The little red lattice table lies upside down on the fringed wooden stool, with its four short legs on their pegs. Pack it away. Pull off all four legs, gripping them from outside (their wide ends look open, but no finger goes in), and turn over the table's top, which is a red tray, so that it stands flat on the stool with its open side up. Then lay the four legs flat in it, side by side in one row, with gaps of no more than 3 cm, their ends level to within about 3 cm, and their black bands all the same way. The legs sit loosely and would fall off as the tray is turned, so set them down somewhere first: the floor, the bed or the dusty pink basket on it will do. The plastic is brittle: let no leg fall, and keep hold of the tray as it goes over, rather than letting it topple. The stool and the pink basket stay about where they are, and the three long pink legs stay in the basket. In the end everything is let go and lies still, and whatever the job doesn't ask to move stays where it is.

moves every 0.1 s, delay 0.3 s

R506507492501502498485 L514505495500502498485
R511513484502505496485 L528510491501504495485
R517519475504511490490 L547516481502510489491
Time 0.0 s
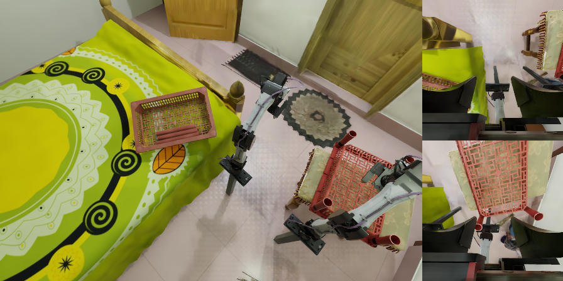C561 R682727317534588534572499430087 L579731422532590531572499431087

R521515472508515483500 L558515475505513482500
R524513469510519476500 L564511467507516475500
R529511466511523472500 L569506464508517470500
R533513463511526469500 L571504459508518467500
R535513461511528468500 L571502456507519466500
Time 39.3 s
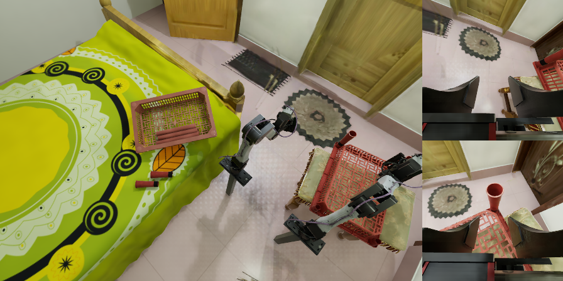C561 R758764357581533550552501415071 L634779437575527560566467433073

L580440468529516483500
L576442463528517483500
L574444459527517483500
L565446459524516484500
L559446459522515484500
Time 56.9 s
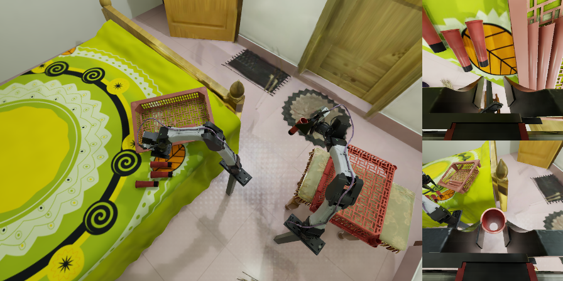C561 R620737410429516569571518568039 L434779379474596511511492599049

L555459556523530519500
L557459556524532519500
L561462555525534517500
L565465554525536515500
L567466554526538514500
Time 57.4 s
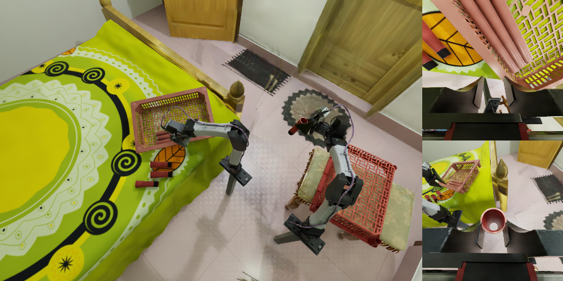C561 R620737410429516569571518568039 L463769401470585543547474584049

L570467553526540513500
L572468550527540512500
L573469547528541510500
L575471542528541509500
L575471539529541508500
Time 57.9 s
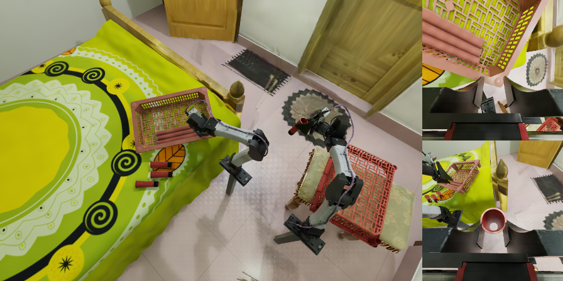C561 R620737410429516569571518568039 L491760418487568573580464548049

L578472534529541506500
L579471529530541505500
L581471521530540503500
L582471515530539501500
L583470507530539499500
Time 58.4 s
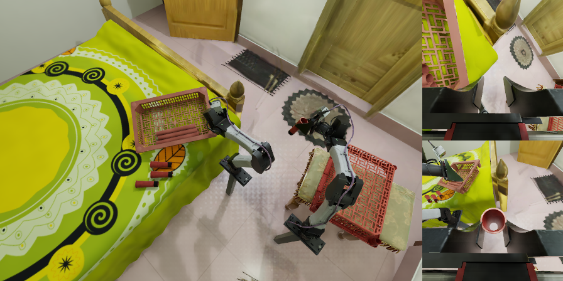C561 R620737410429516569571518568039 L522756431526547585592461494049

L583469501531539498500
L582470493530538496500
L581470487530538495500
L577469480530537494500
L574469476529536493500
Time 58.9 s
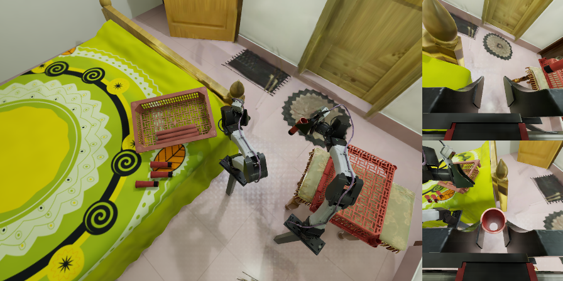C561 R620737410429516569571518568039 L556754433567525570574466441049

L569472469528534491514
L567474463527534490514
L559475459525531489509
L553473458525528489500
L538474464521521490500
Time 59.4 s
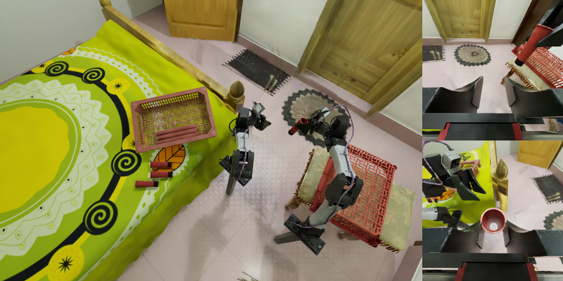C561 R620737410429516569571518568039 L587752423594505534534478409058

L528477470517515492500
L514480482512508494500
L506485490509504495500
L501488496507502496500
L501489497506501497500
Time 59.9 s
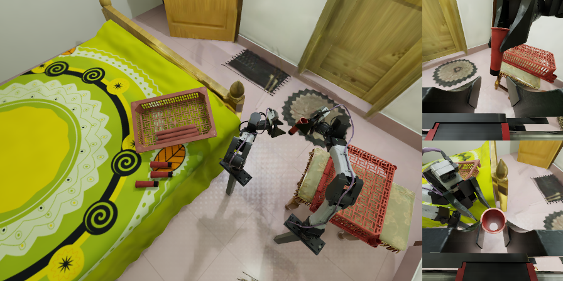C561 R620737410429516569571518568039 L605749409600493502502492400063

L500491496505501497500
L500491496505501497500
L500491496504501497500
L500494496503501498500
L500497497
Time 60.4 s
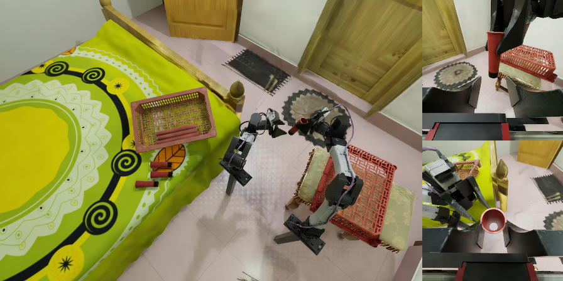C561 R620737410429516569571518568039 L606747408600491501500496400063

L500498498
hold
hold
hold
hold
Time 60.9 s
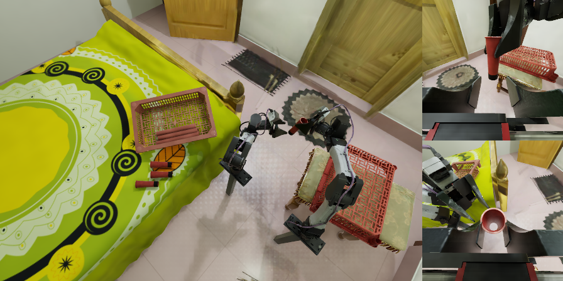C561 R620737410429516569571518568039 L606745408599489500499499400063

hold
L512504501
L524507502
L533509505
L536507512503495499500
L533499517506493497500
L530494518508493496500
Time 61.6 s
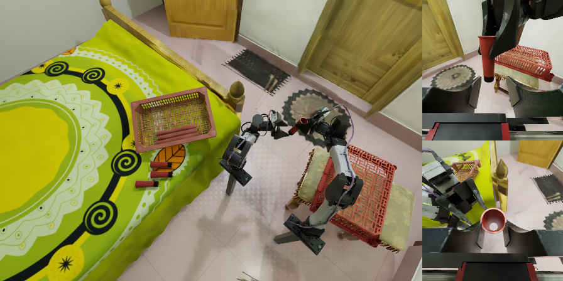C561 R620737410429516569571518568039 L610748404599490495494496400063

R497499498 L520491516507494496500
R497499498 L511489514507494497500
R497499498 L505488514507494497500
R498500498 L504489513506495497500
L504489512506496497500
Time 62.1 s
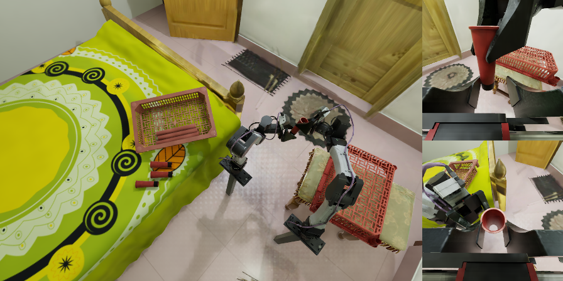C561 R621737410431517570572517567039 L621752404600492495494494400063

L504489511506497497500
L504491509505497498500
L502497506502498499500
L501500503
L500502501
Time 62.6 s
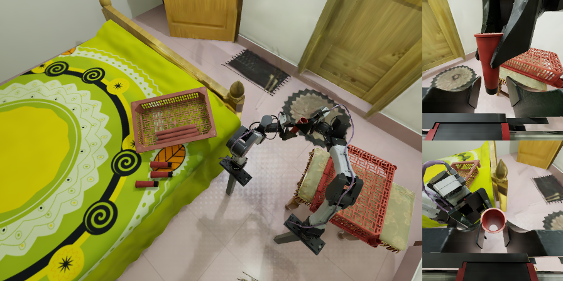C561 R620737410430516569571517568039 L622750406599489498498499400063

L500501501
hold
hold
hold
L500499499500500500460
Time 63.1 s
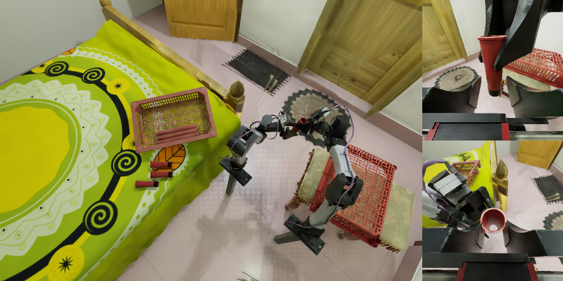C561 R620737410429516569571518568039 L622749407599489499499500400063

L500499499500500500460
L500499500500500500460
L500499501500500500467
L500500500500500500467
L500499500500500500467
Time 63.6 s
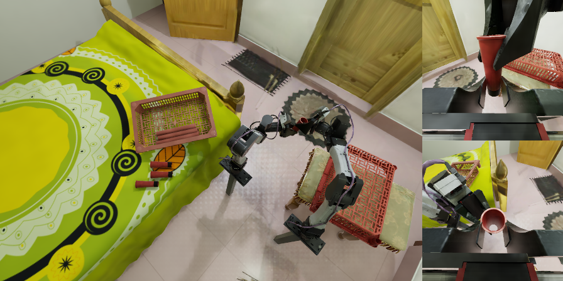C561 R620736410430516569571517568039 L622749407599489499499500400034

R500501500499500501518
R500501500499500501518
R500501500499500501516
hold
hold
hold
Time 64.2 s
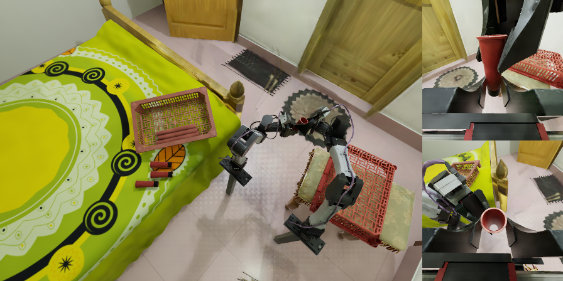C561 R620736410429516569571518568055 L622749407599489499499500400034

hold
R514499490 L483503500499499500490
R526497480 L466505501499498500490
R546499472496510502500 L445506513495491502490
R562502467491521504500 L435506520491487502490
R569508470487529506500 L431505527486483503490
R571513477484534507500 L431511529480482504490
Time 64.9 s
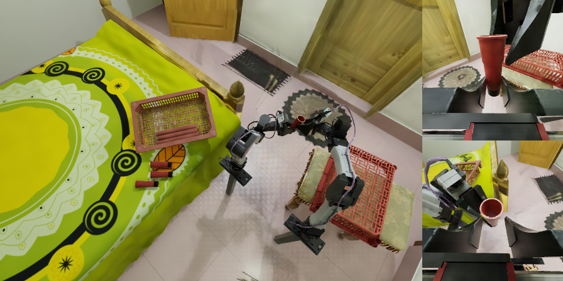C561 R622736409429515568570519569056 L619749409599488503503501400034

R573521480481538508500 L429516524475481504490
R575528479479540510500 L428517520473481503490
R576529474478541510500 L427513514473480501490
R576528469478542510500 L427510510473480500490
R573527463479542510500 L430513503474481499490
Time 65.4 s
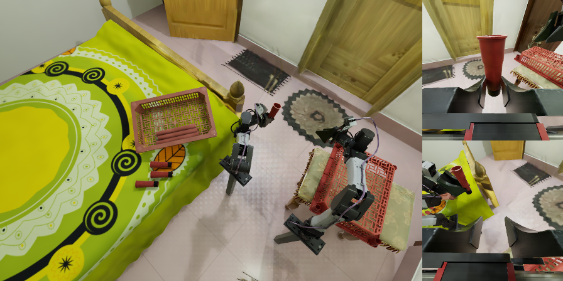C561 R650736396456521587588531536056 L586745428591491541540494409034

R571528458479542510500 L434516497475483498490
R569530453478543511500 L439519491476484496490
R567531450478543511500 L443519487478485495490
R564530445478543510500 L443521483478484494490
R562526442479542509500 L443521480479483493490
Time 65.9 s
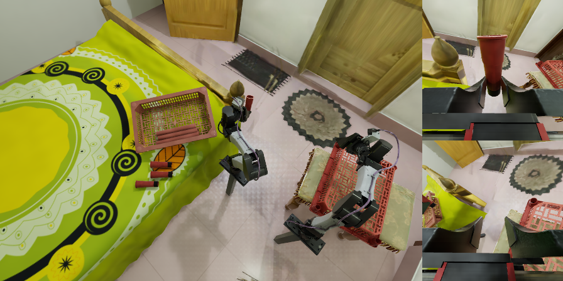C561 R678743384498538593588545484056 L551744438568506573572477435034

R560522438479542508500 L440521474479481493490
R558517435480542507500 L438521469480480492490
R555517432480543507500 L437522463479478492490
R551522428479543509500 L437524460479476491490
R548527427478542510500 L440524456480476491490
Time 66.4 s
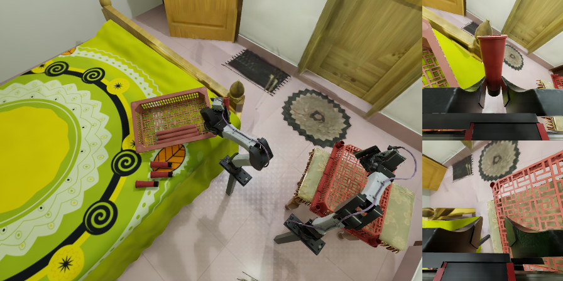C561 R700752364532560573560546435056 L520748435539525589589465470034

R546532427477542511500 L442523454481475490490
R546538431477541512500 L442523452481475490490
R545540435477539512500 L442523452482475490490
R546539442478537511500 L442523451483475489490
R545538447479536510500 L442524449483475489490
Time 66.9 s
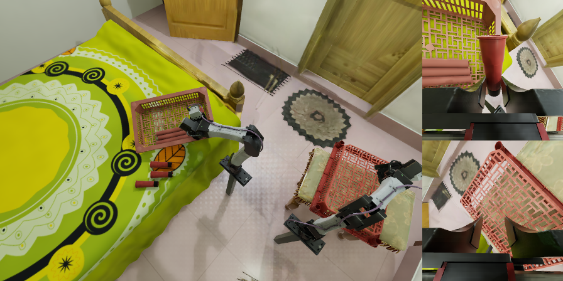C561 R717754342553573543522537410056 L490753422508544589591461511034

R541536451480534510500 L443524448484475488490
R537535452480533510500 L444525447485474488490
R531539453481530510500 L447525443486473487490
R524545454481527510500 L450526439486473487490
R512553460484519509500 L455525434487473487490
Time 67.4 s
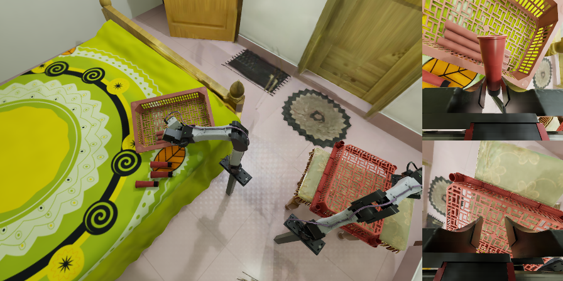C561 R739765325553585502474519405056 L457761401478565573578467554034

R505557467486513507500 L460525431488473486490
R500552473489508506500 L468526427488473486490
R503549479491505503500 L473526425489473486490
R505538483492504501500 L480527423489474486490
R505529484492503501500 L484527421490474486490
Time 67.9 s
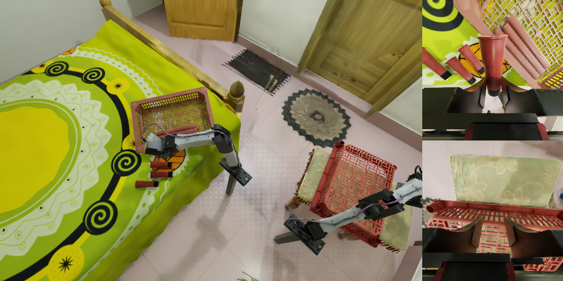C561 R747777316545588482452507413056 L435767378462578550555476580034

R505521485492503501500 L490529420490474486490
R503520485492503502500 L495531420491475486490
R501520484492503502500 L498542435492477486490
R501520485492503502500 L498552449493480487490
R500517486493503502500 L498560472496485488490
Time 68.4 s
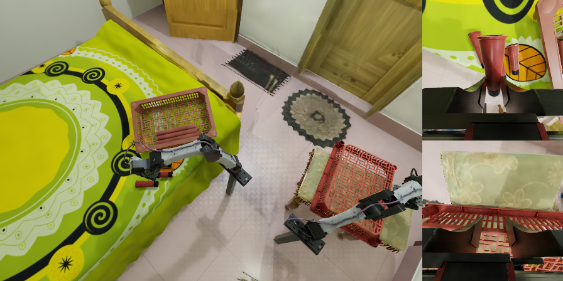C561 R748784315544588481450506413056 L418773343455588518521491597034

R499513489494502502500 L492561484498489492490
R498507493497501501500 L490553492499493496490
R498502497 L491547496501495498490
L496541500502497498490
R500496501 L501540502503497497490
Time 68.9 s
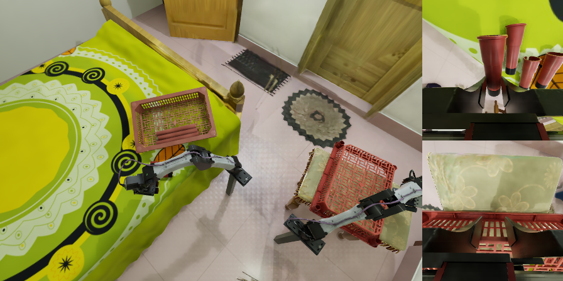C561 R748789312542587475448500414056 L415787326463593501502500600034

R500496502 L504540504503498496490
R500496502 L505538504503498496490
R500496501 L505533505503498496490
R500496501 L506529505504498496490
R500496501 L506525505504498496490
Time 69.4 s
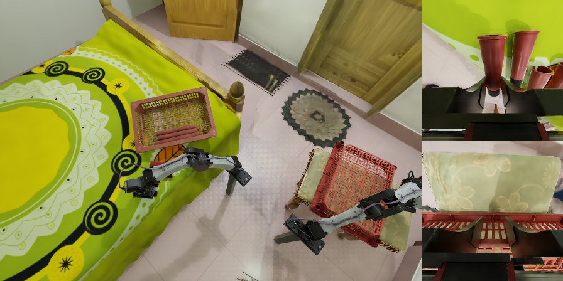C561 R748790311541587473448498415056 L412796324461592498500502600034

R500497501 L507525505504498495490
R500497501 L508525506504498495490
R500497501 L509525507504498495490
R500497501 L508522506504499495490
R500497501 L505513504503499497490
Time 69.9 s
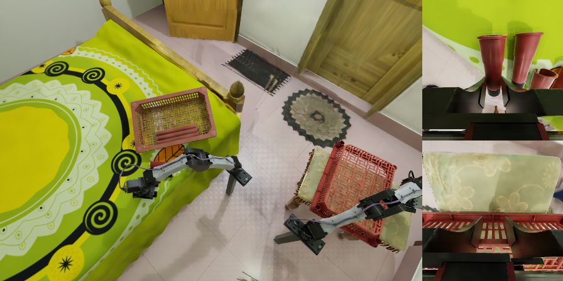C561 R748790311541587473448498415056 L411798324460592498500502600034

R500497501 L502505502
R500497501 L502504502
R500497501 L502504503
R500497501 L502504502
R500497501 L502503502
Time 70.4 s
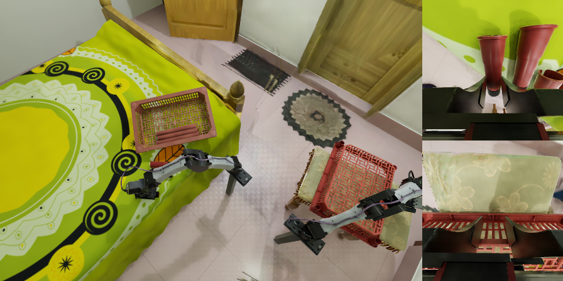C561 R748790311541587473448498415056 L413803325463593499498501600034

R500497501 L502503502
R500497501 L502503502
R500497501 L502503502
R500497501 L502503502
R500498501 L502502502
L502502502
L502502502
L502502502
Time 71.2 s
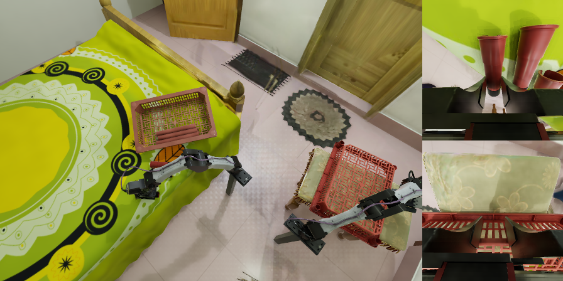C561 R748790311542587473448499415056 L413803325464593499498500600034

L502502502
L502502502
L502502502
L502502502
L502502501501500499515
L501502501501500499515
L501501501500500499513
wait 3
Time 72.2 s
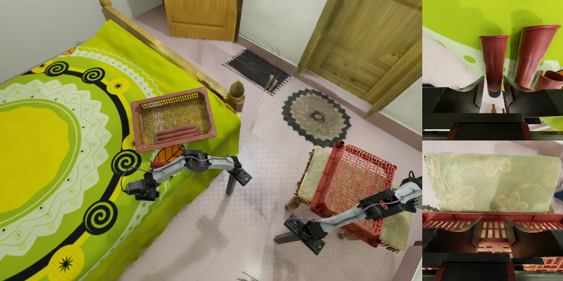C561 R748789311542587474448499415056 L413804324463593499497500600047

hold
L501486500
L501471500
L508451503500499501500
L511430503500498504500
L512420523501499510500
L509406543502500517500
L509411565503503521500
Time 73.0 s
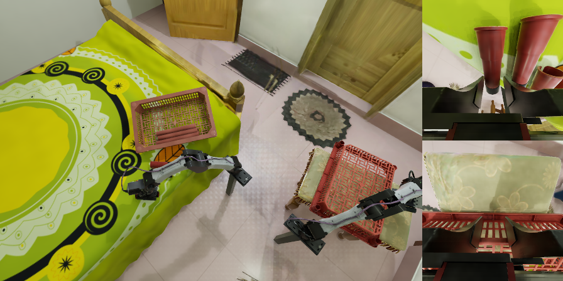C561 R748789311542587474448499415056 L415803326468595501497498600048

L505426577505506522500
L507443579507507522500
L507451574508507522500
L511449570509506522500
L512444569511507524500
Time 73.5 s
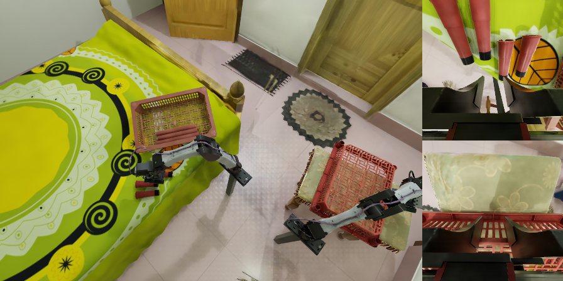C561 R748789311542587474448499415056 L428786349467594510502490599048

L518441568512508524500
L524443567514509523500
L531444563515510521500
L536446561516511519500
L542446557517513517500
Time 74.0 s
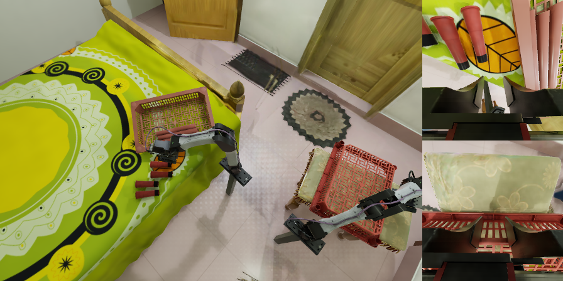C561 R748789311542587474448499415056 L444780379463589527515477596048

L547447555518514515500
L552450553519516513500
L558452552520519510500
L563456551520522507500
L567458549520523504500
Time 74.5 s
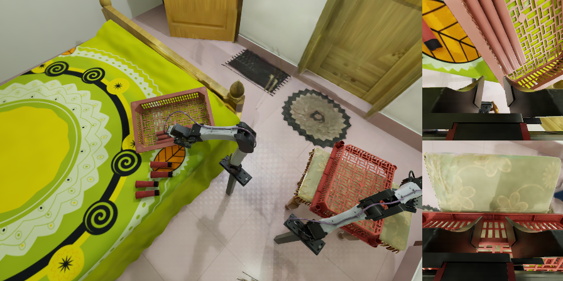C561 R748789311542587474448499415056 L466770401464580548534463587048

L572461546519526501500
L575463543519527499500
L577464539518528497500
L580466535518529496500
L582467530518530494500
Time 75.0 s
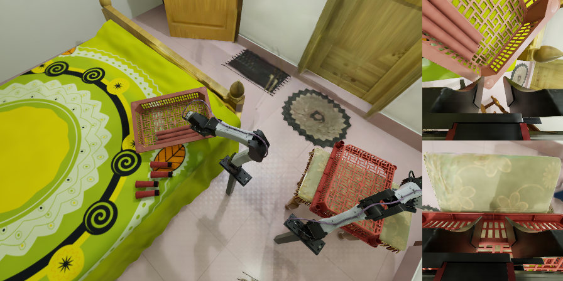C561 R748789311542587474448499415056 L494761421486569571556447563048

L583468525517530493500
L583470520517530492500
L583471517518530491500
L582475511518530490500
L582477508518529489500
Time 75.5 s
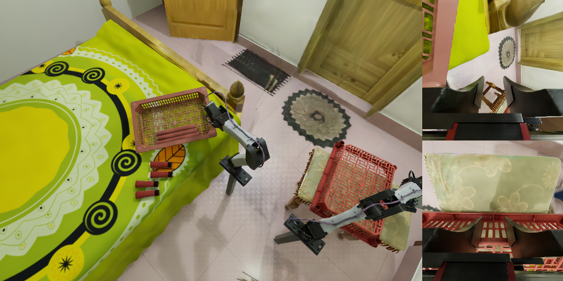C561 R748789311542587474448499415056 L529758432529561573565431532048

L581480504516528488500
L580483502515528486500
R493500504 L578488499513526485523
R486500509 L577490496512525484523
R480501511 L577489490512525483514
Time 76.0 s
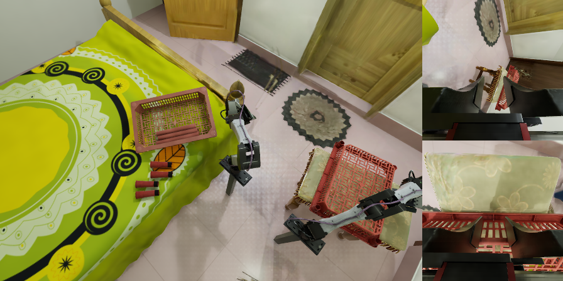C561 R748789311542587474448499415056 L565761431568551552558419504048

R475500513 L576487487512524481500
R473500515499501500500 L574485480511524480500
R473501515 L572484475510524480500
R473503513 L569481468509523479500
R473504511 L567481462507523478500
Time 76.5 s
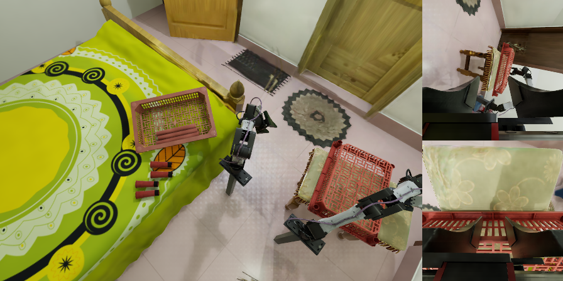C561 R744789313541587474448499415056 L597772420589542518543410495071

R475505509 L563480455505523478500
R476505508 L560479452504524478500
R483506505 L554480449503523478500
R488506502 L551481448501522478500
R492506500 L548487457501519477500
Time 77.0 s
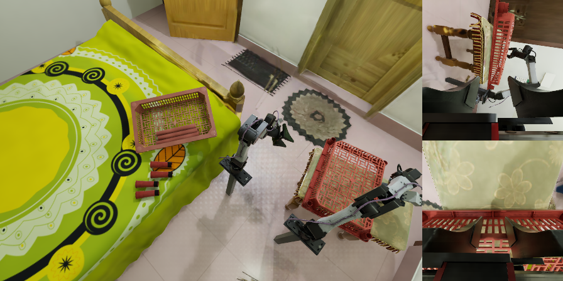C561 R736788318541587474448500415056 L621781401594532485531405495071

R493506499 L546491466502516477500
R493505499 L541497479504511477500
R493505499 L537500487505508478500
R494505500 L532495495507505478500
R498501500 L527490499508503480500
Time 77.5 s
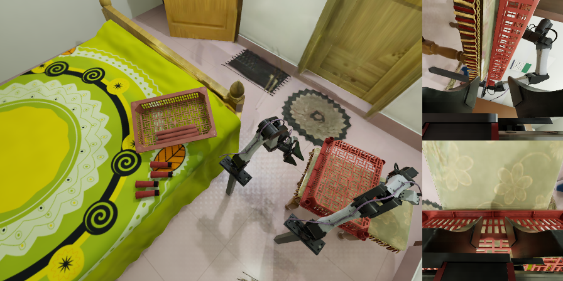C561 R733788320542587474447500415056 L637794376586522453526404503071

L520477504509501481500
R502497499 L516470507509500482500
R503497499 L514467508509499483500
R503498499 L513469508508499484500
R503498499 L513471508508499485500
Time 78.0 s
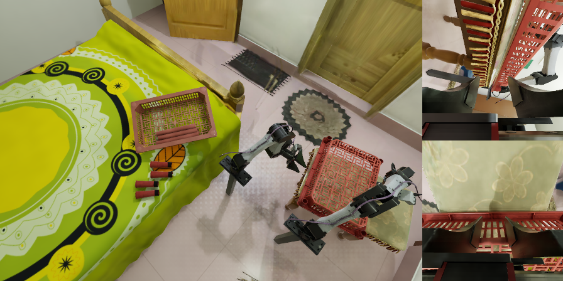C561 R731790320540587473447498415056 L644806369583515446521402505071

R502498500 L512471508508499486500
R502498500 L510474507507499487500
R502499500 L508478505506499490500
L506481505505499492500
L505485504503499494500
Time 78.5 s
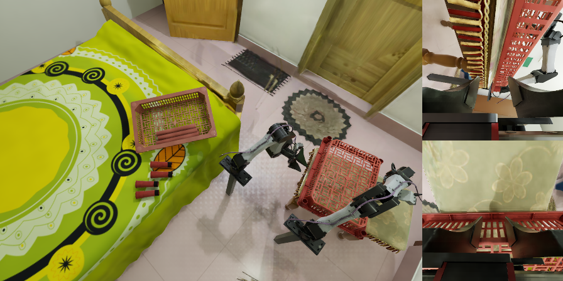C561 R731790320541587472447498415056 L646803370584512446515401502071

L503491503502499497500
L501497502
hold
L500502500
L499503499
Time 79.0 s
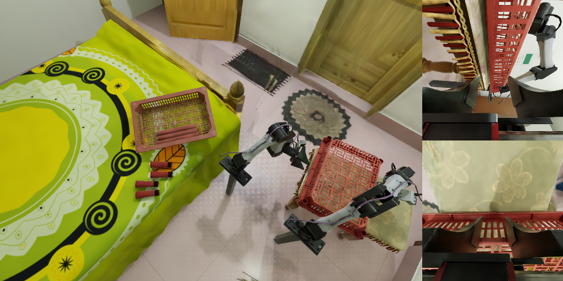C561 R732789320541587472447498415056 L648798370584507447506400498071

L499504500
L499504500
L499504500
L499504500
L499503500
L499503500
L500502499
hold
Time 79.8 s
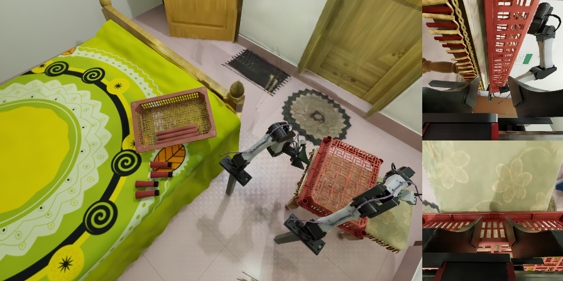C561 R732789320541587472447498415056 L648798371584507447506400498071

hold
L502501499
L504501498500498500500
L506501497
L507500495500498500500
R495499503 L505500496
